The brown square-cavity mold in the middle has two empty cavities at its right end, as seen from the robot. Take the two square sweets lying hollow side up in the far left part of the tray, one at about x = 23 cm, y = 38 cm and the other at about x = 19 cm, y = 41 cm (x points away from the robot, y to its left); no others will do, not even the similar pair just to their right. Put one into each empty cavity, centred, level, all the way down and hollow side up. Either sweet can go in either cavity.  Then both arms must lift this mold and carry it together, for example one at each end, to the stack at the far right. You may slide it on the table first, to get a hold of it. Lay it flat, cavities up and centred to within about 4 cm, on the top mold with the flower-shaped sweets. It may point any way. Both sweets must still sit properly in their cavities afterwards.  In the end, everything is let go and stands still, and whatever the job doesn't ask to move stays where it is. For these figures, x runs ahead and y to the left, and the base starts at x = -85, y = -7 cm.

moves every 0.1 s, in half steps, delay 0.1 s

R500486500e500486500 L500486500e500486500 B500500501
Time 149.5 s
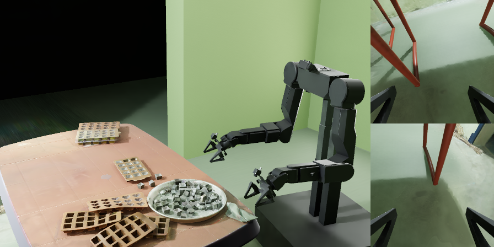C520 R528746792419556483470485594099e637720835 L569739659423551462465517592100e682719693

R500474506e499472504 L499474502e499472502
R500460506e499458504 L501460503e502460501
R499450504e499448502 L501450503e502448501
R499440502e500440500 L499440502e500440500
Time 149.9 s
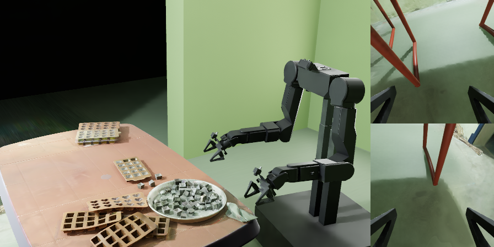C520 R528745792419556483470485594099e637718835 L569737659423551462465517592100e682717693

R501434503e499432502 L499432502e499432502
R499426502e501424503 L499428502e499424502
R497418501e500416500 L499418502e501416503
R497418501e500408500 L498416499e501408503
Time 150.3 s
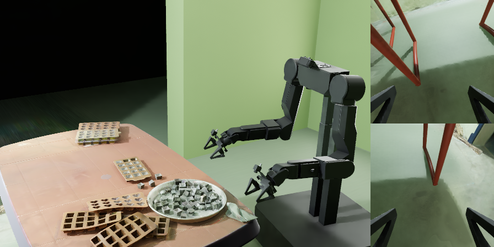C520 R528740792420557483470486594099e637715835 L570733660424553462465517592100e682714693

R499418504e503400499 L499416497e501400503
R499420502e503394497 L499416497e501394504
R497420501e504386495 L496414499e499386508
R497418501e504378493 L494412500e499380510
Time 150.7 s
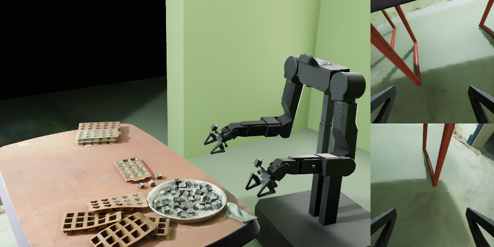C520 R528733793420557483470486594099e637712836 L570727659424553462465517592100e683710692

R498418499e505372491 L494412498e498372512
R496430499e506378489 L496426499e501378515
R496430499e506370487 L496426499e502372520
R497440501e507376486 L498438499e502378520
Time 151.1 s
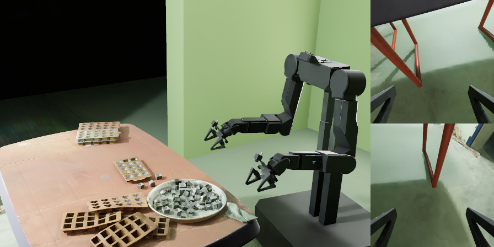C520 R529728793420557483470486594099e636708837 L570721659424553462465517592100e682707691

R496446501e509382486 L496444499e502384520
R497440501e509376486 L498438499e502376520
R499446504e509380486 L498446499e502382520
R497438501e509374486 L498438499e502374520
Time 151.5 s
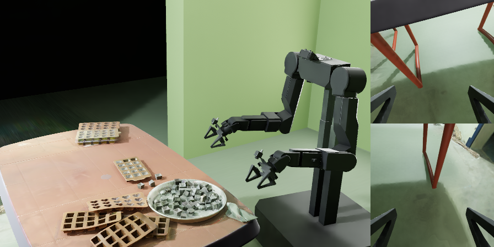C520 R528724793419556483470486594099e636705837 L570718659424552461465517592100e682704691

R497446501e509380486 L498444499e502380520
R497436501e509372486 L498434499e502372520
R497444501e509378486 L498440499e502378520
R496448501e509384486 L496446499e502384520
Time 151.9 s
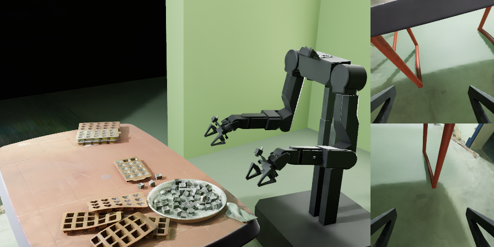C520 R529721793419556483470486594099e636702837 L570715660424553462465517592100e682701691

R497442501e509376486 L498438499e502376520
R499446502e509382486 L499444497e502382520
R497438501e509374486 L498438499e502374520
R497446501e507380486 L499444497e502380520
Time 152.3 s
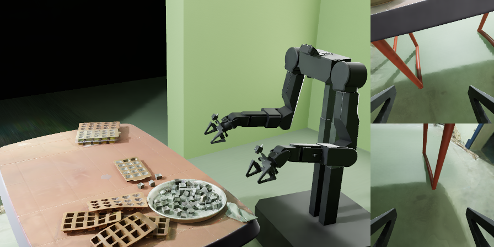C520 R529718793419557483470486594099e636699837 L570711660424552462465517592100e682698691

R497436501e509372486 L499436497e502372520
R497444501e507378486 L499442497e502378520
R496448501e509384486 L497446497e502384520
R497442501e509376486 L498440499e501376522
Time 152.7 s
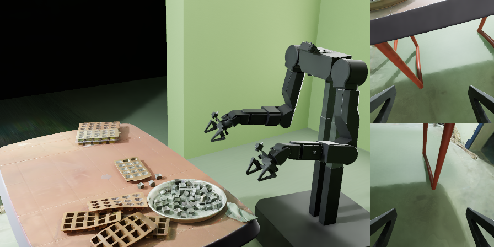C520 R528715792419556483470486594099e636696837 L570708660424552461465517592100e682695691

R499448502e509380486 L499444497e501382522
R497440501e509374486 L499436497e501374522
R497446501e509380486 L499444497e501380522
R497438501e509372486 L499434497e501372522
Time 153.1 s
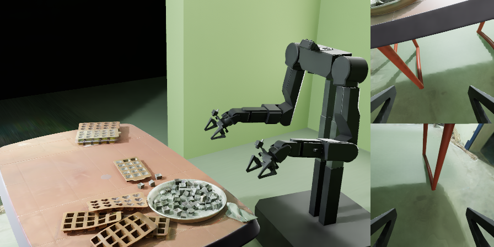C520 R529712793419556483470486594099e636693837 L570706660424552462465517592100e682692691

R497444501e509378486 L499442497e501378522
R497448501e509384486 L497446497e501384522
R497442501e509376486 L499440497e501376522
R499448502e509382486 L499446497e501382522
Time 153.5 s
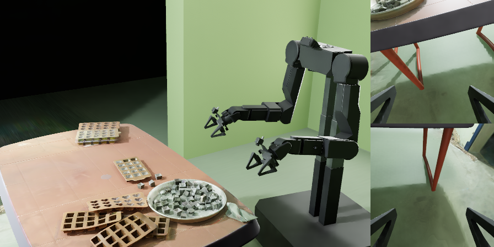C520 R528709793419556483470486594099e636690837 L570702660424552462465517592100e682689691

R497440501e509374486 L499436497e501374522
R497446501e509380486 L499444497e501380522
R497438501e509372486 L499436497e501372522
R497444501e509378486 L499442497e501378522
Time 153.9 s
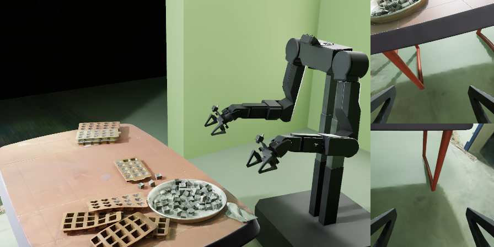C520 R529706793419557483470486594099e636687837 L570699660424552462465517592100e682686691

R497450501e509384486 L499448497e501384522
R497442501e509376486 L499440497e501376522
R499448502e509382486 L499446497e501382522
R497446501e510380484 L499444497e501380522
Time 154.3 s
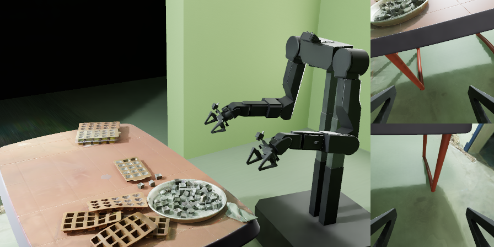C520 R528703793419556483470486594099e636684837 L570696660424552462465517592100e682683691

R497454501e509386486 L499450497e501386522
R497458501e509392486 L499454497e501392522
R499464502e509398486 L501458498e501398522
R501470504e509402486 L500466500e501404522
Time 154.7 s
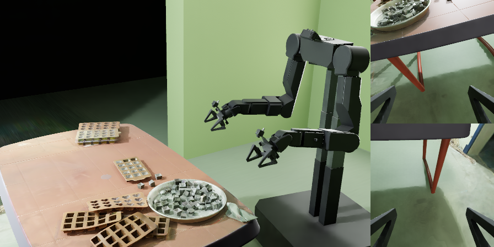C520 R528700792418555482470486594099e636681837 L569693660423550462466517592100e682680691

R500472506e508408488 L503470499e500410519
R501474504e506414489 L503472499e500416519
R501472503e506420489 L502470501e500422519
R502470501e506426489 L501470503e500428519
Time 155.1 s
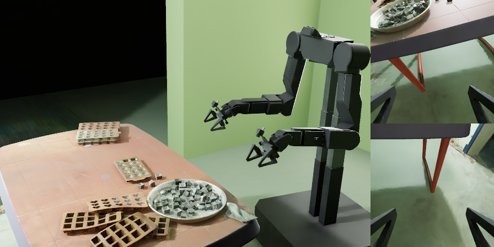C520 R528701793419556483470485594099e636678837 L569693659423551461465518592100e682677691

R502468501e506432489 L501470504e499434515
R500468500e505438491 L502470501e501438511
R499466504e504442493 L502470501e501442509
R499468504e504448495 L502470501e502448507
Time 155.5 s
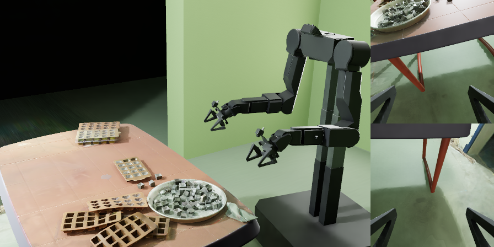C520 R528700793419556483470485594099e637676836 L569693659423551461465517592100e682675692

R499468502e503454497 L499468502e500454506
R500468500e501458498 L500468500e501460503
R500468500e501464498 L500468500e499464502
R501472498e501470498 L500474500e499470502
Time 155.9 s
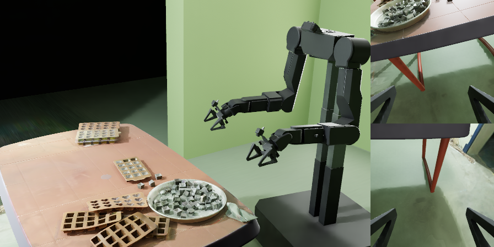C520 R528699793419556483470485594099e637673835 L569692659423551462465517592100e682672693

R501478498e501476498 L500480500e500476500
R500484500e500482500 L498484499e500482500
R500490500 L497490501
R499494497 L497494501
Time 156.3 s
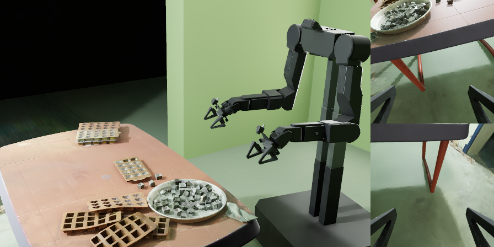C520 R528697793419556483470485594099e637671835 L569689659423552462465517592100e682670693

R499494497 L497496501
R499496497 L497496501
R499496497
R499496497
R501496498
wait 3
R513492500501494496500 L520494496503500497500
R526484498503490492500 L540486495504500493500
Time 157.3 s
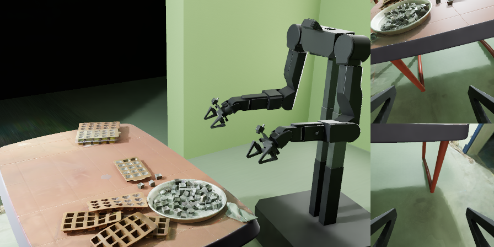C520 R529697792420558482468485594099e638670837 L570690660424553462466517593100e685669693

R542466500504484493500 L569472484505500491500
R552458503507478492500 L587454468506498489500
R565446501508470488500 L608440457505496487500
R577438499510466484500 L615434466507498486500
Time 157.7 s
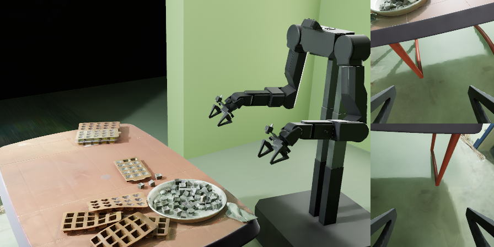C520 R540693792431568473453487587099e640668844 L587688659432566468467511594100e696668691

R580430500511464487500 L620432465507500486500
R584428497509464486500 L620432465506500487500
R586430496510464484500 L622434464505498485500
R586432496510462484500 L621436468506500483500
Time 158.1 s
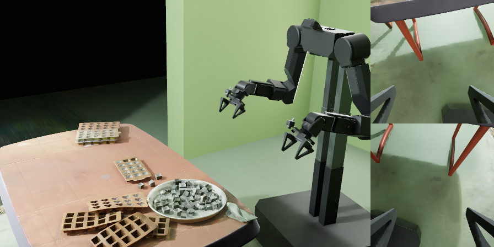C520 R557681792452579463431491572099e641663856 L612679655442578476467504594100e714661686

R582438496509462486500 L619436467504500482500
R578442499511466487500 L618438464504500482500
R568452498510472489500e465448566 L603446472505500487500e591412455
R559456495504474493500e456442567 L590452472501500485500e586404453
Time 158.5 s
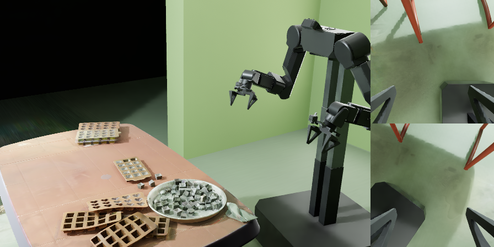C520 R573671791472586458416499555099e637657865 L636670650451586484467498594100e731649681

R548470502508476494500 L568462481498504487500
R531472496505484498500 L546466484498502493500
R518480489501490498500e474474521 L523480495e526456479
R506488494e478476520 L506486494e515464475
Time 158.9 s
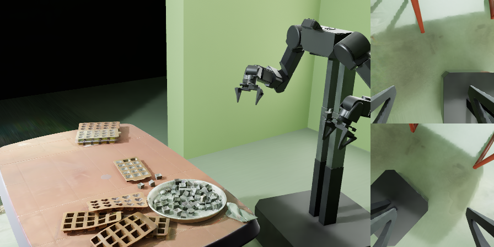C520 R580667790480589458411502545099e633651873 L647666648457589486466499594100e741638677

R503494503 L498488499496504499500
R503494499 L494492504
R503494497 L492492504
R504494495 L495494502
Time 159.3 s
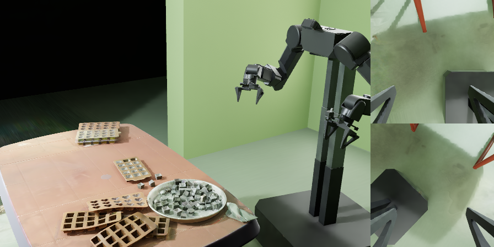C520 R580667792480589460410500544099e631648875 L647665647458589485467500594100e743635675

R502496494 L495496502
R501496498 L496496501
hold
hold
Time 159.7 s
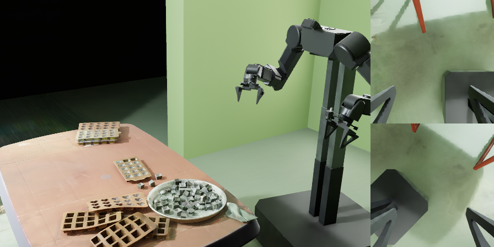C520 R580667791480589459410500543099e630648874 L647665648458589485467500594100e742635675

B505499500
B510498500
B514497500
B518496500
B520495500
B520495500
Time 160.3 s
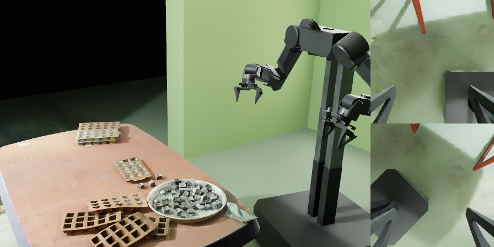C520 R577667790480589459410500543099e627648874 L643665647458589485467500595100e739635674

B521495500
B521495500
B521495500
B521495500
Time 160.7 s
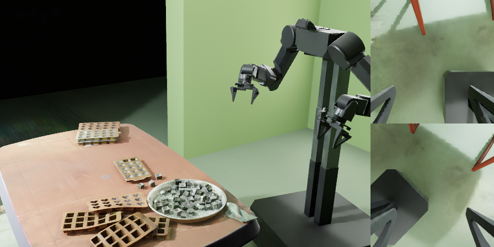C520 R572667790480589459410500543099e622648873 L638665646458589485467500595100e734635674

B520495500
B520495500
B520495500
B520495500
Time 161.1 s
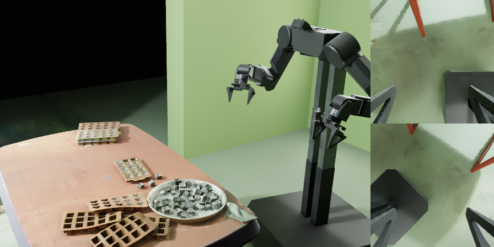C520 R567667789480589459410500543099e617648873 L633665646458589485467500595100e729635673

B520495500
B521495500
B521495500
B521495500
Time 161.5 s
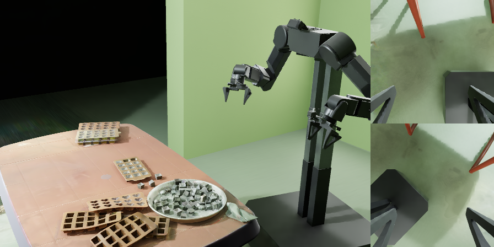C520 R562667788480589459410500543099e612648872 L628665645458589485467500595100e724635672

B521495500
B520495500
B520495500
B520495500
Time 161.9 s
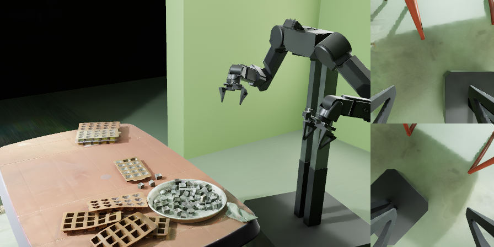C520 R557667788480589459410500543099e607648871 L623665644458589485467500595100e719635672

B520495500
B521495500
B521495500
B521495500
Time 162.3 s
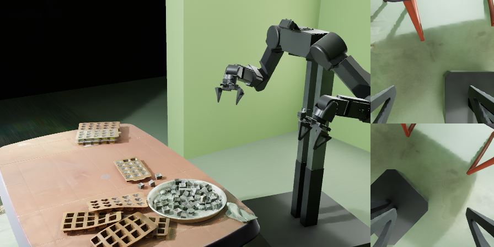C520 R552667787480589459410500543099e602648871 L618665644458589485467500595100e714635671

B521495500
B520495500
B520495500
B520495500
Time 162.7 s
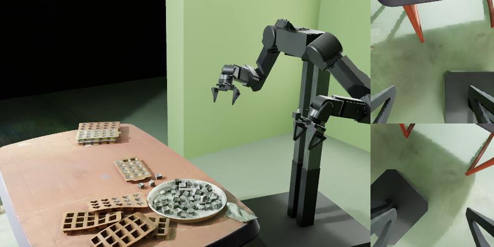C520 R547667786480589459410500543099e597648870 L613665643458589485467500595100e709635671

B520495500
B521494500
B521494500
B521495500
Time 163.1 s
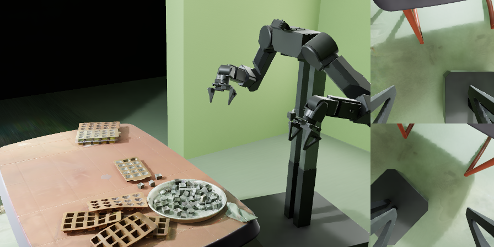C520 R542667786480589459410500543099e592648870 L608665643458589485467500595100e704635670

B521495500
B520495500
B520495500
B520495500
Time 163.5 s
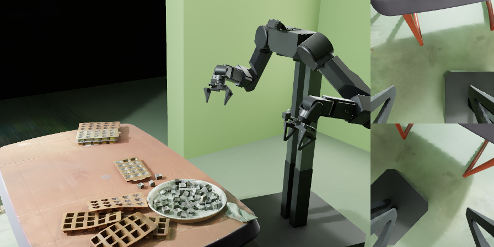C520 R537667785480589459410500543099e587648869 L603665642458589485467500595100e699635669

B520495500
B521495500
B521495500
B521495500
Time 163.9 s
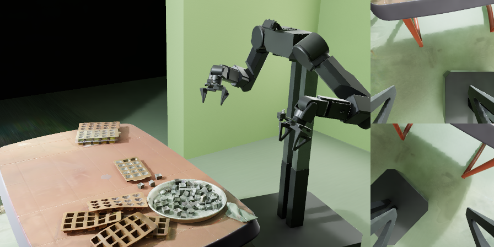C520 R532667785480589459410500543099e582648868 L598665641458589485467500595100e694635669

B521495500
B520495500
B520495500
B520495500
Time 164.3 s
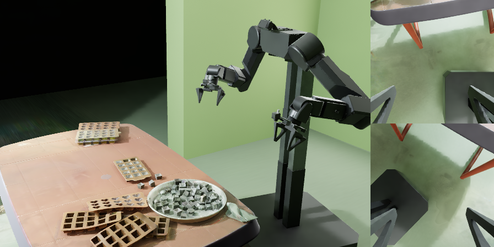C520 R526667784480589459410500543099e576648868 L593665641458589485467500595100e688635668

B520495500
B521495500
B521495500
B521495500
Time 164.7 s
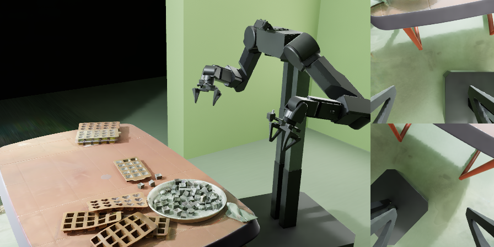C520 R521667783480589459410500543099e571648867 L588665640458589485467500595100e683635667

B521495500
B520495500
B520495500
B520495500
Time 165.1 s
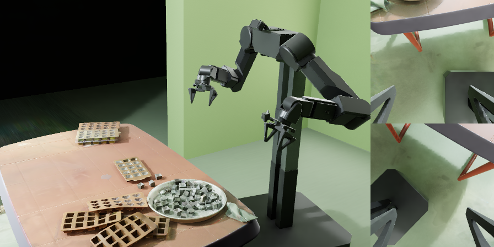C520 R516667783480589459410500543099e566648866 L583665639458589485467500595100e678635667

B520495500
B520495500
B521495500
B521495500
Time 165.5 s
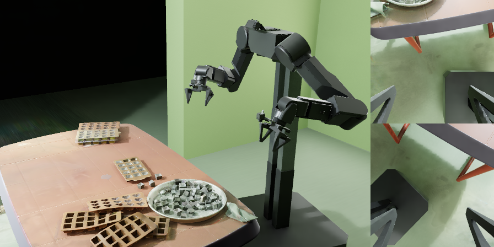C520 R511667782480589459410500543099e561648866 L578665639458589485467500595100e673635666

B521495500
B521495500
B520495500
B520495500
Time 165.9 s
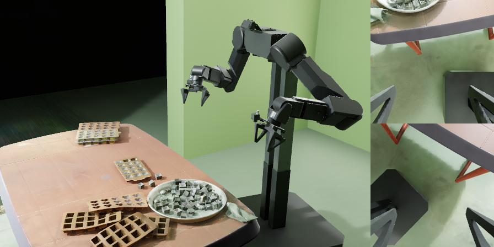C520 R506667781480589459410500543099e556648865 L572665638458589485467500595100e668635665

B520495500
B520495500
B521495500
B521495500
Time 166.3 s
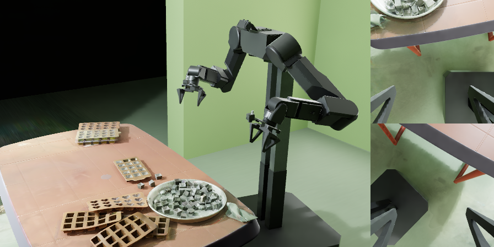C520 R501667781480589459410500543099e551648865 L567665638458589485467500595100e663635665

B521495500
B521495500
B520495500
B520495500
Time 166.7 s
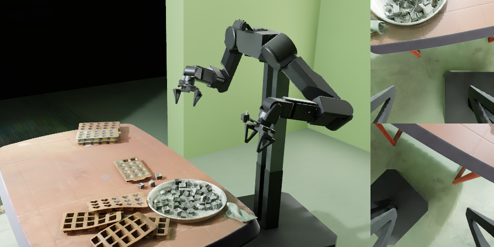C520 R496667780480589459410500543099e546648864 L562665637458589485467500595100e658635664

B520495500
B520495500
B521495500
B521494500
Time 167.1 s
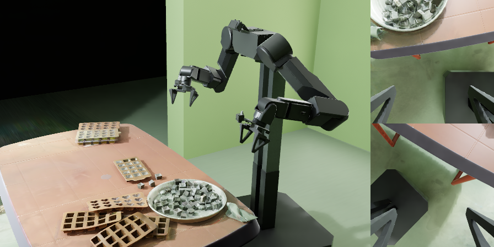C520 R491667780480589459410500543099e541648863 L557665636458589485467500595100e653635664

B521494500
B521495500
B520495500
B520495500
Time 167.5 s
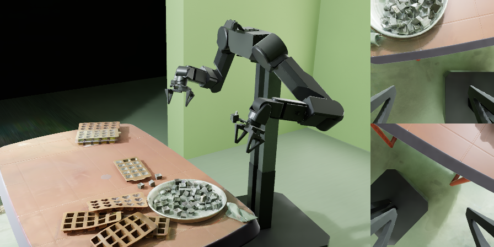C520 R486667779480589459410500543099e536648863 L552665636458589485467500595100e648635663

B520495500
B520495500
B521495500
B521495500
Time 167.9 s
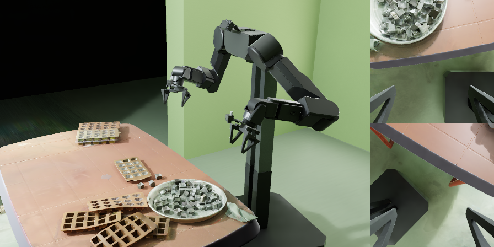C520 R481667778480589459410500543099e531648862 L547665635458589485467500595100e643635662

B521495500
B521495500
B520495500
B520495500
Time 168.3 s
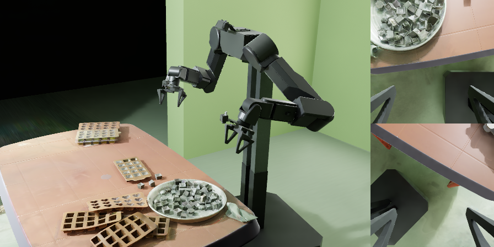C520 R476667778480589459410500543099e526648861 L542665634458589485467500595100e638635662

B520495500
B520495500
B521495500
B521495500
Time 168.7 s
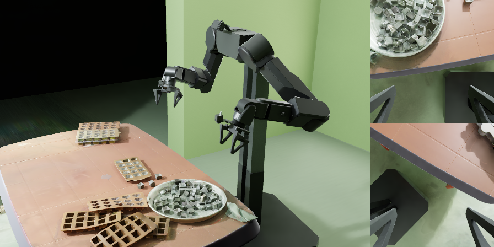C520 R471667777480589459410500543099e521648861 L537665634458589485467500595100e633635661

B521495500
B521495500
B520495500
B520495500
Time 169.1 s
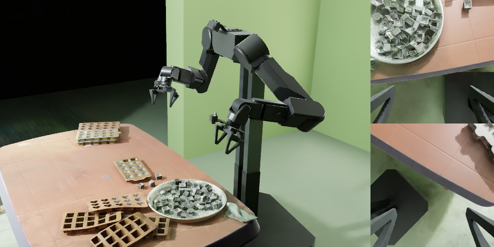C520 R466667776480589459410500543099e516648860 L532665633458589485467500595100e628635660

B520495500
B520495500
B521495500
B521495500
